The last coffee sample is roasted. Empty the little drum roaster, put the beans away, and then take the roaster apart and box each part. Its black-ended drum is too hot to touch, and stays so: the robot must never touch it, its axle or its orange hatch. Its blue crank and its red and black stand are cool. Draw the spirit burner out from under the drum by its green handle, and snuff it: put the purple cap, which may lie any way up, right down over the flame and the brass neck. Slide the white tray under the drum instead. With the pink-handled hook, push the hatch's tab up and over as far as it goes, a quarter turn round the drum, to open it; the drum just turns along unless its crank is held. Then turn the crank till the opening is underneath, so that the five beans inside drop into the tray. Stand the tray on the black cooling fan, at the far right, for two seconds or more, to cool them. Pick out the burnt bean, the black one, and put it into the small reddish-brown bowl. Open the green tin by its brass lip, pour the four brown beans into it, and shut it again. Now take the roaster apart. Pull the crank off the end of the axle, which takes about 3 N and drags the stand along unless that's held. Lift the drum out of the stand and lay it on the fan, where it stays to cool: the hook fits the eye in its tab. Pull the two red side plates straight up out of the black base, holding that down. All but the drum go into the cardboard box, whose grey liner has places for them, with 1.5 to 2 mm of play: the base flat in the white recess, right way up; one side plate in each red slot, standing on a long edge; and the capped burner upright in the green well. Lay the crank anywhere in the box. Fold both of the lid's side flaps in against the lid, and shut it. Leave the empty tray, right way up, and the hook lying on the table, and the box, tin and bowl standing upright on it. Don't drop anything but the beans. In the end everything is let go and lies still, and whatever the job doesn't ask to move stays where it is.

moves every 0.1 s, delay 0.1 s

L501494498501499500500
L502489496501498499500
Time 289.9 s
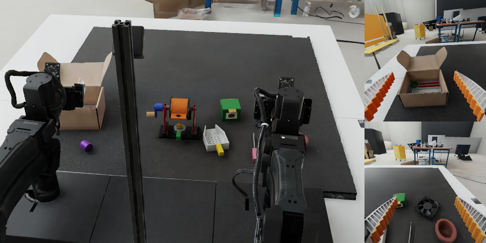C537 R564652491511507599599496489091 L418648507504505600600502496091

L503490494499496499500
L502491493497494498500
L503487491497491498500
L503486490496489498500
L507486488495489498500
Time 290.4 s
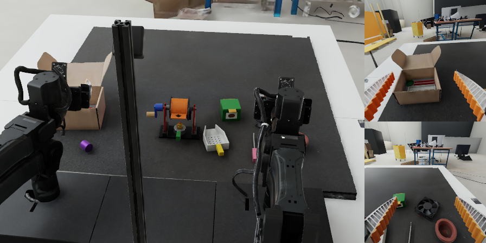C537 R564652491511507599599496489091 L425648505507510599600502493091

L506485487495487497500
L511484486495487497500
L514483486495487496500
L522483486495488496460
L527483486495489495460
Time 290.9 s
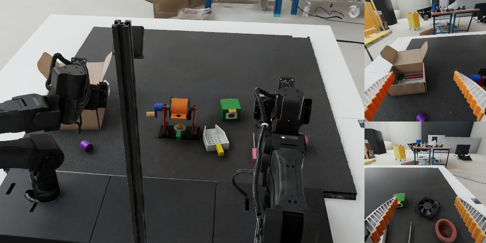C537 R564652491511507599599496489091 L440645499508521597600501491072

L536485488494491496464
L542489489494492498484
L551501490491495497492
L558512490489497497500
L560530494490498494500
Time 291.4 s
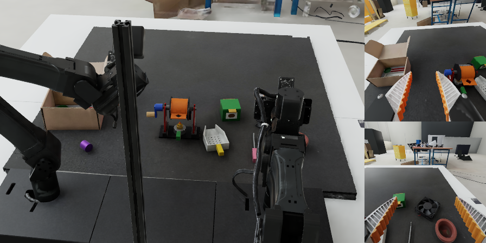C537 R564652491511507599599496489091 L464645495508534594600501492037

L563542497490500492500
L549561503491499494500
L541571508492498494500
L541565510494498492500
L543559510495498491500
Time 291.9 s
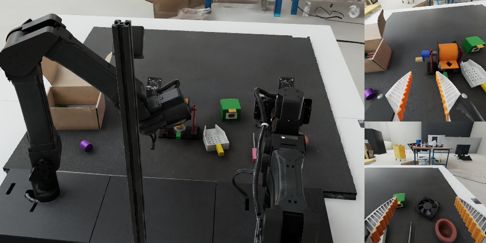C537 R564652491511507599599496489091 L483671495507546588600501492037

L537549509496498492500
L533540508497498493500
L529526505497500493500
L525520502496501493500
L517510502498500494500
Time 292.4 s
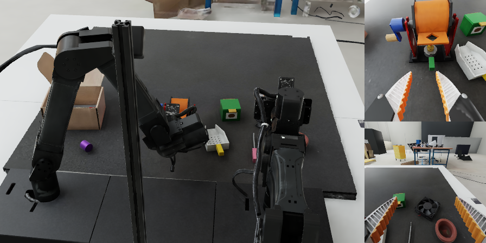C537 R564652491511507599599496489091 L493689495510552585600497491037

L512504503499500496500
L506501503
L504501503
L502501504
L502501504
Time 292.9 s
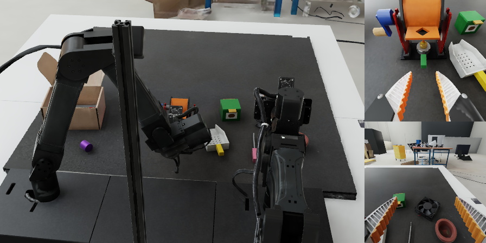C537 R564652491511507599599496489091 L496690495513553584599492490037

L501500503
L500500503
L498500502
L498500502
L498500501
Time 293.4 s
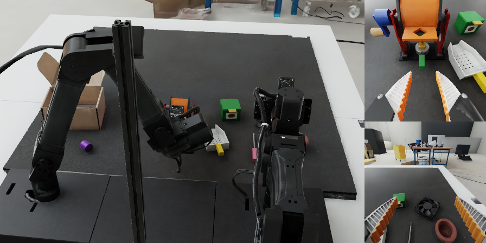C537 R564652491511507599599496489091 L497691496512553584599492490037

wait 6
L501503504
L504507508501501501500
L505512514500502500500
L507513518500503498500
L510511521500503496500
L513510520500503495500
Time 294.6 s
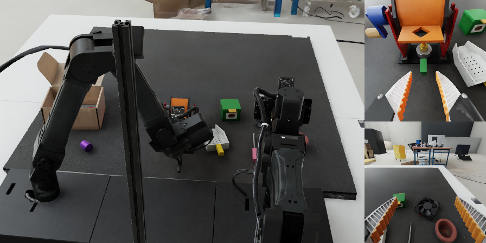C537 R564652491511507599599496489091 L496694502510552585600494492037

L506511515499502498500
L500511512499500500500
L502506506
L504503502
L507501500499502497500
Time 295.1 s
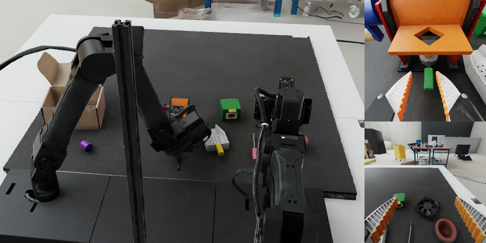C537 R564652491511507599599496489091 L495698507506552585600497494037

L507500499499503497500
L507500499499503497500
L506501499499502497500
L505501498499502498500
L503502498
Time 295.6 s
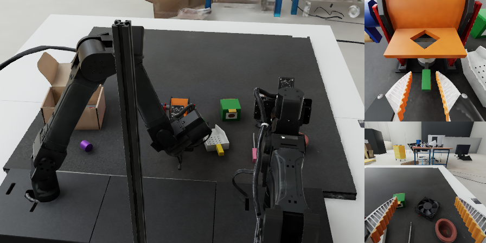C537 R564652491511507599599496489091 L496697507508551586600495493037

L502502498
L501502498
L500502499
L499502499
L499501499
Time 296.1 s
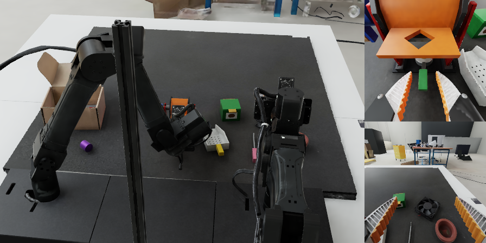C537 R564652491511507599599496489091 L497697507510552585600494492037

L498501499
L498501499
L498501499
L498502499
L498501499
L498501499
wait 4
L500500500500500500463
L500500500500500500463
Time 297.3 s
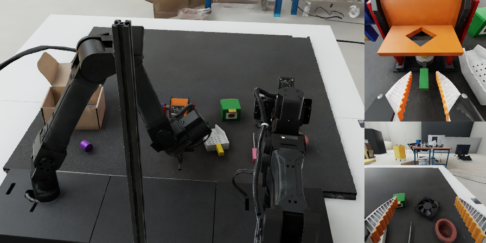C537 R564652491511507599599496489091 L496698507510552585600494492016

L500500500500500500485
L500500500500500500489
L500500500500500500489
L500500500500500500489
L498491490501499500490
L496482479502499499490
L488482464502498500490
L481481454502497501490
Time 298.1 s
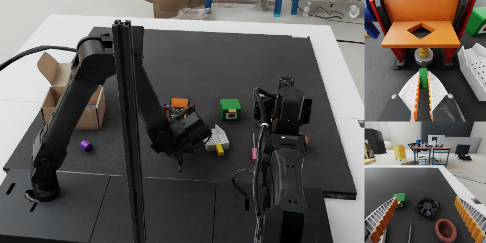C537 R564652491511507599599496489091 L496698502510552585599495491012

L472473451503495501490
L464466454505493500490
L445461468506493501490
L431460481507493502490
L422471504507492502490
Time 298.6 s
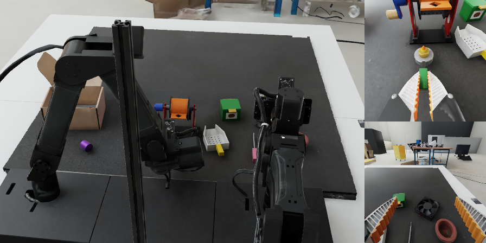C537 R564652491511507599599496489091 L484692483510554584600496491012

L426480520507492499490
L442493527506494496490
L460500531504496493490
L479505526504498493490
L489508522503499493490
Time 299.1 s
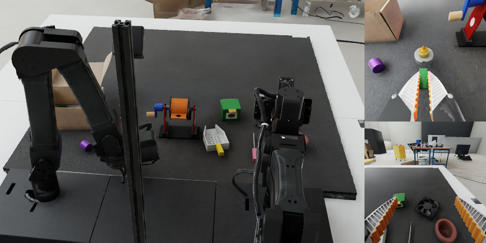C537 R564652491511507599599496489091 L454694490499553585600501501012

L501506515504499492490
L506506512504499492490
L511505509503499493490
L512504508502499494490
L511500506502499495490
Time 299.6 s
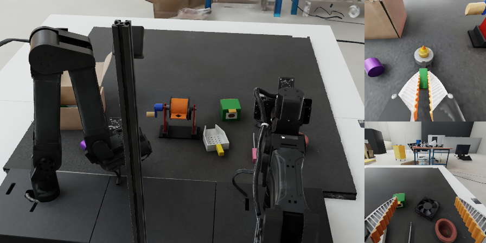C537 R564652491511507599599496489091 L453699493500553585600498502012

L509497505502499495490
L508496504501500496490
L507496504501500497490
L506496504501499497525
L505496504501499498525
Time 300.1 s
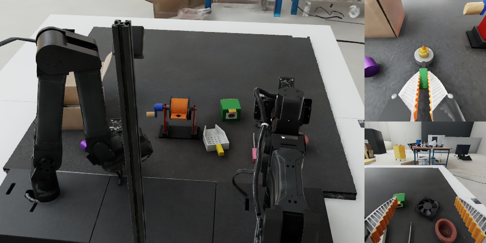C537 R564652491511507599599496489091 L454699494501552585600496501016

L505496504501499498520
L505497503
L503498502
L502498501
hold
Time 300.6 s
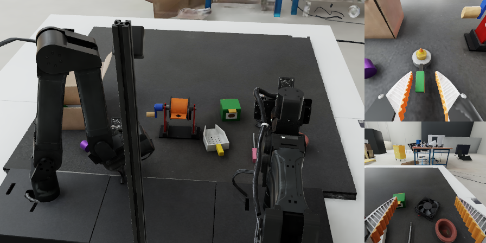C537 R564652491511507599599496489091 L455699494501551586600494502035

hold
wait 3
L502494496501500499500
L504489493502500498500
L504484490502500498500
L501482488503499500500
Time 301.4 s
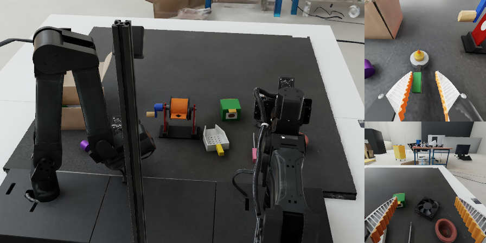C537 R564652491511507599599496489091 L458696494504551586600490502035

L493479484502498503500
L488477482502498506500
L485476482498504514511
L484476483495510521511
L478486490490519532506
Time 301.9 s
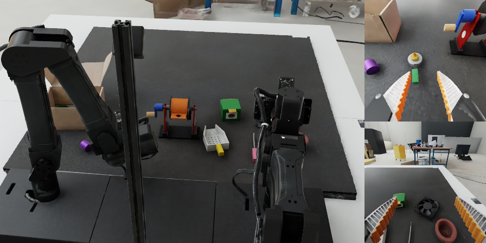C537 R564652491511507599599496489091 L459687489505551586600492499045

L475498495486527540500
L475507496483532545500
L473513496482534547500
L482510495482537546500
L488506496482538543500
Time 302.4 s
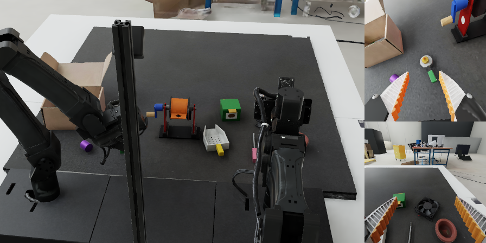C537 R564652491511507599599496489091 L454683490506564576591528469046

L489505496482538541500
L491503496482538539500
L489506495481538540500
L486510494481538541500
L485510494480537541500
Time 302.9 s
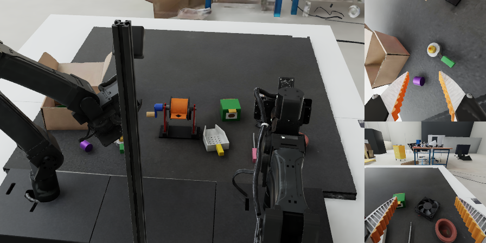C537 R564652491511507599599496489091 L449683492498578562551554433046

L484511494480536541500
L483509496481535541500
L481507498482534541500
L480508498481533541500
L480509499481533541500
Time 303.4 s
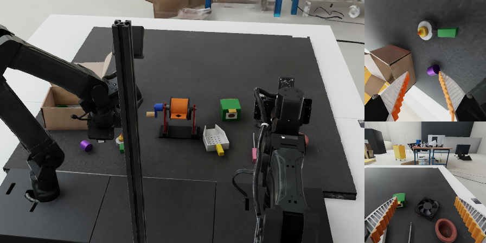C537 R564652491511507599599496489091 L443686493479584551494551414046

L479511499481533541500
L477512499481532542500
L479512501483531540500
L483511503486529537500
L485513501488522528500
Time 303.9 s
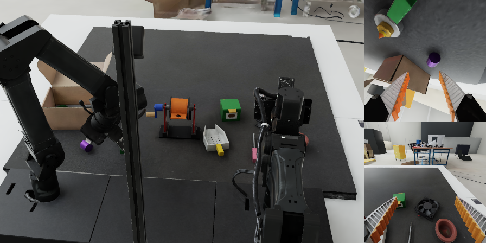C537 R564652491511507599599496489091 L437692493459579546445518419046

L488515499491516520500
L493511498494509512500
L493508497496505508500
L492505496497503506500
L493504496498502505500
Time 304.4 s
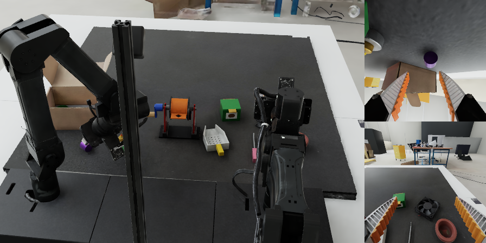C537 R564652491511507599599496489091 L436695494454576547433505426046

L492504495498501505500
L492504495498501504500
L492504495498501504500
L494503495498500503500
L497502498
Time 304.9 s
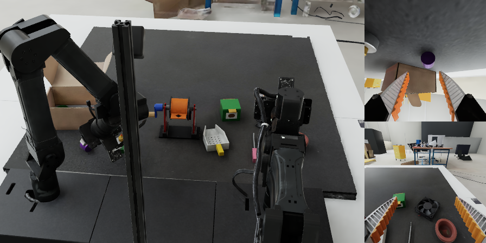C537 R564652491511507599599496489091 L434696493452575546432502426046

L498501498
hold
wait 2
L496507500
L493514501500499499500
L490519506501497498500
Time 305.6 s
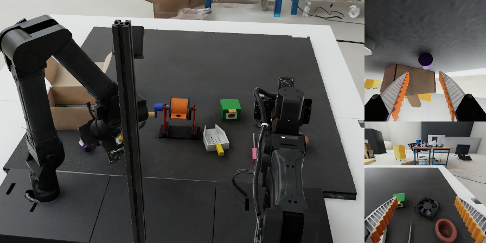C537 R564652491511507599599496489091 L432698492451575545433500426046

L493520512503496496500
L496518516503498495500
L498516517503499496500
L499511514502500498500
L501506512500500499500
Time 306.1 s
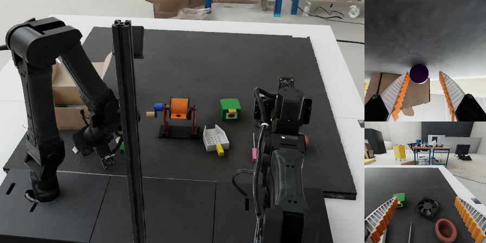C537 R564652491511507599599496489091 L427705495448575542437500422046

L503502509
L504500508
L506500507
L507500507502501498500
L507500507502501498500
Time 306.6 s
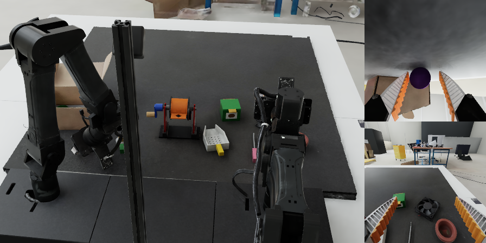C537 R564652491511507599599496489091 L426705495447575541437498422046

L506500507502501498500
L506499507502501498500
L505499506
L504499504
L502499502
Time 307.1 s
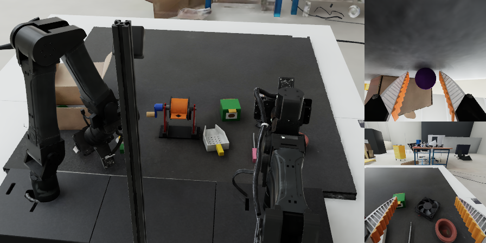C537 R564652491511507599599496489091 L428705497449575543436500423046

hold
hold
hold
L501497502501502498500
L502494504503505497500
L498497500501506499500
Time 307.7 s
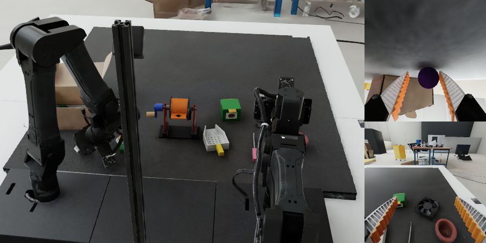C537 R564652491511507599599496489091 L428705498450575544435501424046

L493500493499506500500
L492502492498505501500
L494501494499503500500
L499499497
L500499498
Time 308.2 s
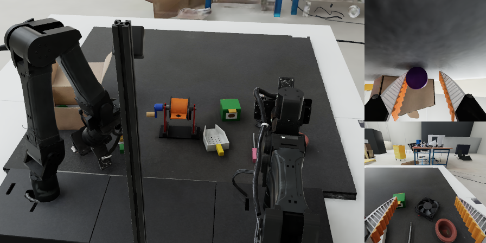C537 R564652491511507599599496489091 L427705497451575545431499427046

L499499497
L499499497
L499500497
L500500498
L500501498
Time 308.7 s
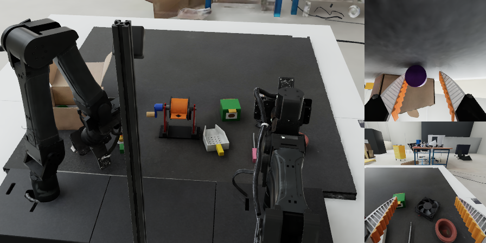C537 R564652491511507599599496489091 L426705496452575546431501428046

hold
hold
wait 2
L501501499500500500460
L501501499500500500460
L501501499500500500474
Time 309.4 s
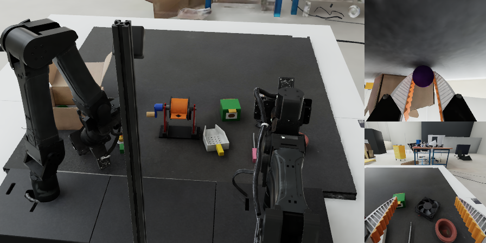C537 R564652491511507599599496489091 L426705496452575546431501428027

L500501500499500500474
L500501500499500500474
L501493500
L502486501499499501490
L503479497498495498490
L503474493497490495490
L506470492500479486490
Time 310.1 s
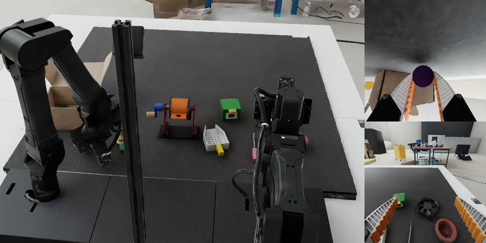C537 R564652491511507599599496489091 L428700497454576546433504426027

L508469491503470480490
L511471493505464474490
L513473494507460471490
L513477495507458470490
L514479498508457469490
